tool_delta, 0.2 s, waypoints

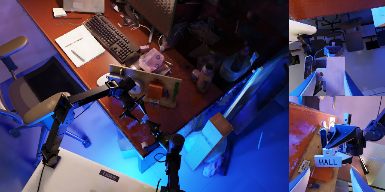R 24 1084 482, -64 14 76, -23 -97 -2, 68. L -9 1092 521, 66 42 -62, 73 -19 65, 44. Camera 1244, 0 86 51, 100 0 0

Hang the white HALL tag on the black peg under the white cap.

R497497503500501500501 L500499500500500500456
